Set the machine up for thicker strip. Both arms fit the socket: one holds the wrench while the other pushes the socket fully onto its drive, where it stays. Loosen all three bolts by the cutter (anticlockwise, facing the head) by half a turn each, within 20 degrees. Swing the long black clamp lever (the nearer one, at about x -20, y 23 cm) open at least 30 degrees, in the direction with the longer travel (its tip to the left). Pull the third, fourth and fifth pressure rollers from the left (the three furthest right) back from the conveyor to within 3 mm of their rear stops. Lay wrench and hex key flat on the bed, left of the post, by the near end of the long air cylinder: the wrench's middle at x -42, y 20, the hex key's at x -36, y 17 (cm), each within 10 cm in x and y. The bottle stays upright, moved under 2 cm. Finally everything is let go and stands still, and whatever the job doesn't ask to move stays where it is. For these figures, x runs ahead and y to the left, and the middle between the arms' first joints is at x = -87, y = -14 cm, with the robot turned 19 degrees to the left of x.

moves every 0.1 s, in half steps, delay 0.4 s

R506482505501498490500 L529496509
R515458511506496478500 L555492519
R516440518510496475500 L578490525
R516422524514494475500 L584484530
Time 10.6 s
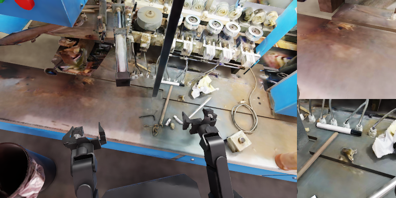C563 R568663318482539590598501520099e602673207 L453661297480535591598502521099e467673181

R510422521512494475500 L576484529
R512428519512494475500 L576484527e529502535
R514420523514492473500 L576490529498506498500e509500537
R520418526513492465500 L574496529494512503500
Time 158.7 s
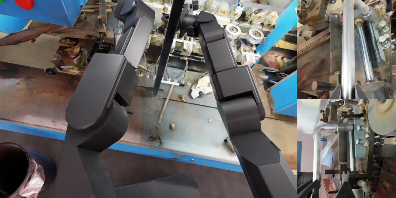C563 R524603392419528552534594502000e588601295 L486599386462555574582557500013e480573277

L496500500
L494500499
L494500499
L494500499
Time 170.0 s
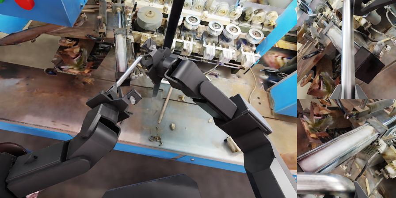C563 R505605339436545562556472578015e604616288 L487605311511532594567567469013e410591239

L500504500
L500504498
L500504498
L500504500
L500504500
L500504500
hold
L500502500500500500523
L500502500500500500523
L500502500500498502520
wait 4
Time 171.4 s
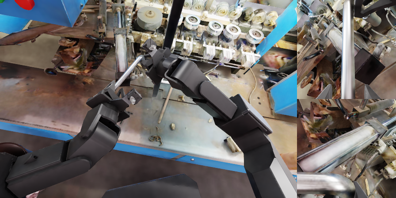C563 R505605339436545562556472578015e604616288 L487605312511531595567568470033e410591239

L498500500498500500507
L498500498498500498507
L496500498493500489500
L498502496487502483500
L496492498486504477500
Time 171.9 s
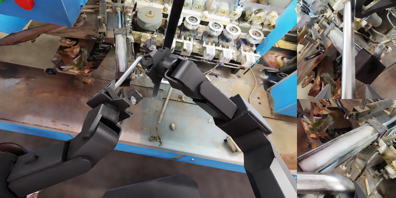C563 R505605340436545562556472578015e604616288 L487605312511530595567568470036e411591239

L490494497482504472500
L482494498484502472500
L484498499482502472500
L484498503480504474500
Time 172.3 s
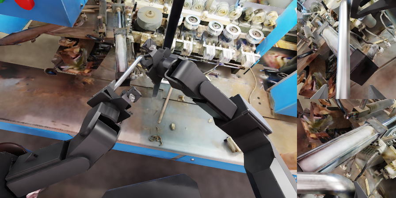C563 R505605340436545562556472578015e604616288 L489605311516536592572560464041e410591239

L481496506482502474500
L481498506482502474500e486520475
L483502507480504472500
L481502508478504472500
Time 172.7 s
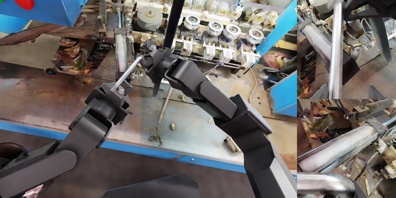C563 R505605340436545562556472578015e604616288 L490605309530544585579538452041e408592235

L481504506478504474500
L483504507480504472500
L483506507478504472500
L484508505478504474500
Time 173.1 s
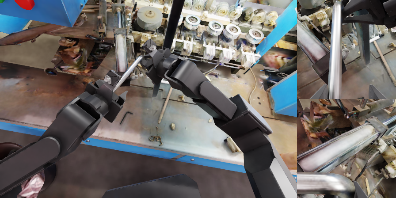C563 R505606340436545562556472578015e604616288 L490604309544548576581515443041e406595231

L485506507478504474500
L486508505478504474500
L488510505480504474500
L490510503482504474500e503532490
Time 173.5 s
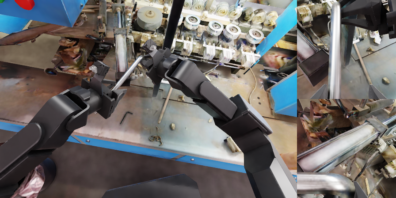C563 R505606340436545562556472578015e604616288 L490603309558548566578491438041e405597228

L490506505484502474500e503534492
L493500507486502475500
L497500508490502475500
L497500506490500475500
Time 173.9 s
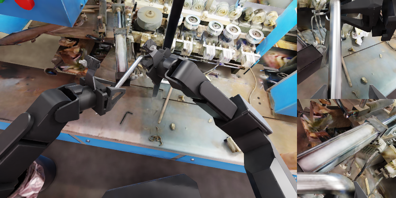C563 R505606340436545563556472578015e604616288 L490605309570545555571469436041e405600227

L497504506490500477500
L499502506492502477500
L499500506490502477500
L495504506493498485500
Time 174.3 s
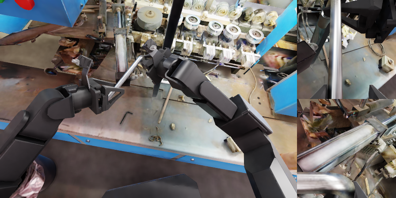C563 R505606340436545563557472578015e604616288 L490605309578538549562452438041e405605226

L495500508499498494500
L498498504
L497498506
L498496504
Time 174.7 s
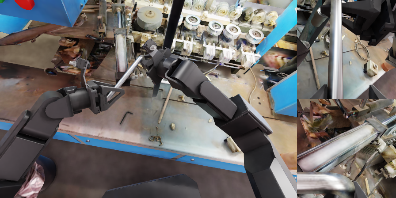C563 R505606340436545563557472578015e604616288 L490606308584529546553440440041e406609225

L495496506
L498498504
hold
hold
hold
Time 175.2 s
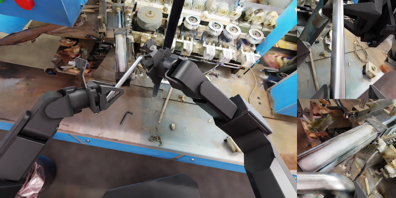C563 R505606340436545563557472578015e604616288 L490606309584528546553439441041e406610225

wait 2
L494502503494500499488
L490502505488502499488
L485500511486500501494
L489498511492500501500
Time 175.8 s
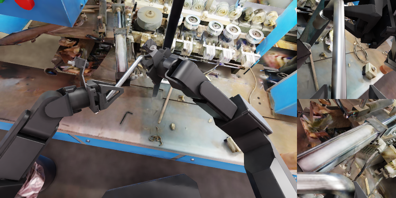C563 R505606340436545563557472578015e604616288 L490606309584528546553439441041e406610225

L495492508500500500471
L500494502500500500471
L502498500500500502484
L500498502500500502486
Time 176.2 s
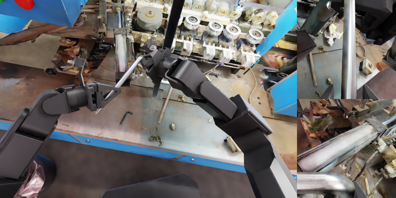C563 R505605340436545563557472578015e604616288 L488607310585531543552433446029e406610225

L500498502500500502486
L498498502502498502486
hold
hold
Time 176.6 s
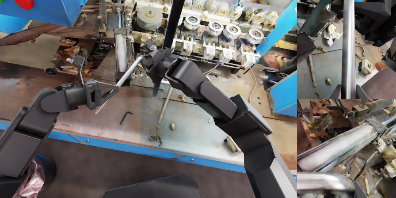C563 R505605340436545563557472578015e604616288 L488607310585531542551433446014e406609225

hold
hold
hold
hold
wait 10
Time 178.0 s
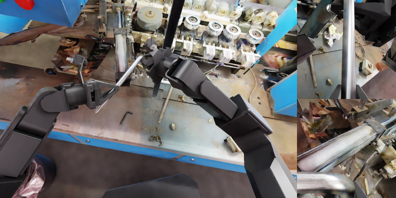C563 R505605340436545563557472577015e604616288 L488606310585531543551434445014e406609226

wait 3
R500502500498500500520
R500502500498500500520
R502500498500500498524
R504500498500500498508 L502494498
R518488484 L504494498
R528482474 L504494500
R533478473 L504494500
R532486483 L502494500
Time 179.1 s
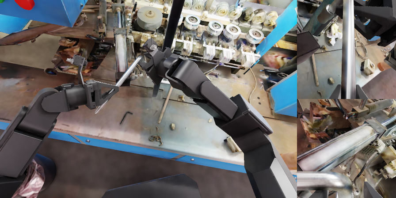C563 R505605339436545563557472578037e604616288 L487608310584532543553434447014e406609225

R524494484 L502494500
R519498488 L502496500
R519502492
R517504493
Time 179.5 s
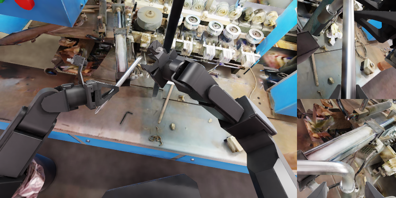C563 R508601334436544563556471578038e607615288 L487607310584532543552434447014e406609225

R517504493
R516504495
R518504496
R514508499
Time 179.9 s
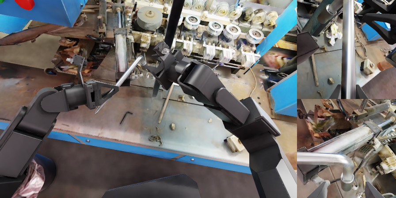C563 R511598332435543563556470578038e610615287 L487607310584532543552434446014e406609225

R510510503
R506512505
R506512505
R506514505
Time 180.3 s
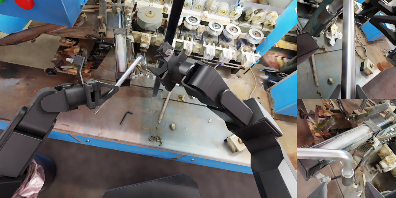C563 R513597330435543563555470578038e611615287 L487607310584532543552434446014e406609225

R506514505
R506512505
R506512505
R504512504
R502510502
R500504502
R500502500
hold
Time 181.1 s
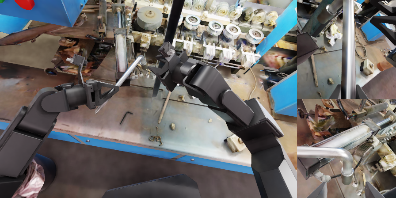C563 R514597330435544563556471578038e612615286 L488607310584532543552434446014e406609225

R530506501493504507493
R560510503487506515493
R578512505486510517500
R574504501488510517492 L504488498496492502490
R565500494488504517492 L510478497492482503490
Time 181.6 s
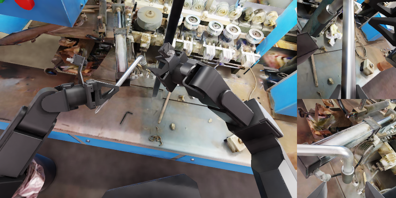C563 R514598330435544562556473578037e613616285 L488607310584532543552434446014e406609225

R569502496488506517495 L521462486495484506490
R574504501488508517492 L530456475495490508490
R571504496488508517492 L528462478493488507490e506486519
R568504498489508515500e538524455 L528468482495486506490e510492523
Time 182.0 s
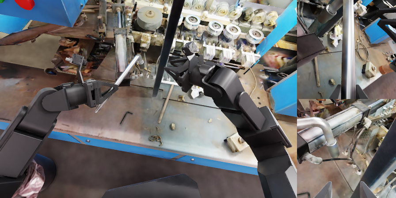C563 R528601331434545560563489577025e623620279 L486607312581534548556432453014e406608226

R568504502488508517494e536524455 L534466481495486506490
R570504504486508519494 L530460483495484508490
R564506508489508515500 L525460486499488508490
R558502523486510517500 L531466489495486508490
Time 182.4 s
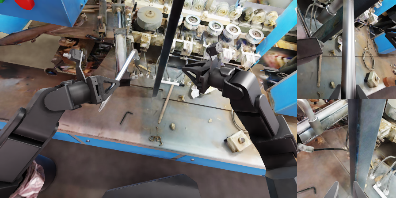C563 R543603332432543560568505574015e633624270 L489601311572541556565431467014e406604229

R551504535478510522500 L528472499491480507490e539480560
R543506556474514524500 L533468511493480507490e548480569
R532504567474516526500 L534466521498480504490
R507496575474512526492 L523472540500480504490
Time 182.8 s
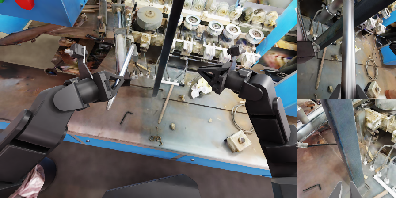C563 R555604332429540558569521570008e639627263 L491595311561547564572433481014e410600236

R485482581476510526492 L511486559500478504490
R484472563486506519500e448498546 L502504550496484504490
R481478559486506517500e450496542 L501510554496486504490
R480484568482508520500 L498506566500482504490
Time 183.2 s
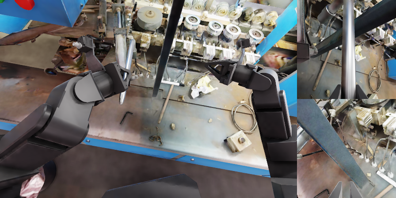C563 R562606341428539557569543558004e638629262 L497589314549552570576435496014e418596248

R478476564486506519500 L500504564500484502490
R474476564484506519500 L504510563496486502490
R474482570480508520500 L498510570498484504490
R472480562484506519500 L498506564500484504490
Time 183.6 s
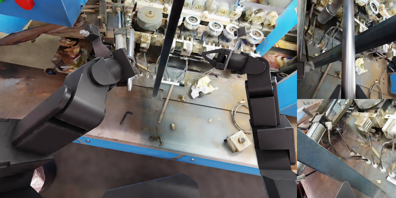C563 R560605352426537556565559547000e630629269 L498588324540553575576436505014e425593255

R463480559484504519500 L499510560500488504490
R460484565482506518500 L496514566500490504490
R461482557484506517500 L495514560498490504490
R451482550485504515500 L493516556497492506490
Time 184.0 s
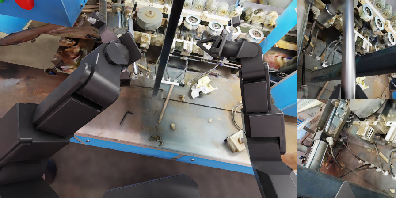C563 R556603364424535554559572536000e621626277 L499589336532553578575436512014e432592260

R447488551484504517500 L493516560501494508490
R444486547487504515500 L495514556499496508490
R436490542485502515500 L493518554499496508490
R436490544485504515500 L491518555499496508490
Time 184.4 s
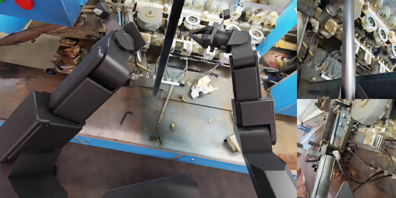C563 R550603374422533553552582525000e611622283 L500591347528553580575436516014e438591264

R434490544485504513500 L489518555499496508490
R428490540487502513500 L489518555499498508490
R434490540487502513500 L489518553499498508490
R442492537485502513500 L488516549499496508490
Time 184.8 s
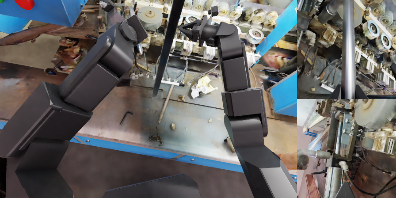C563 R540604382421531553544589515000e601617288 L501593357526553580577438516014e442588267

R455492528489502509500 L489512535499496508490
R477490514494502503500 L489512531499496506490
R490490505 L491512529501498506490e521500508
R494484501 L494512528499498506490
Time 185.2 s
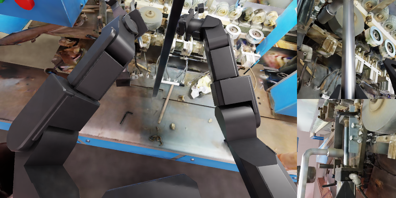C563 R528605390419529552537593505000e590610293 L501596367526554580578440515014e447586270

R492482501 L494512520
R492478501 L493512515
R492480501 L491508515
R492480501 L493506515
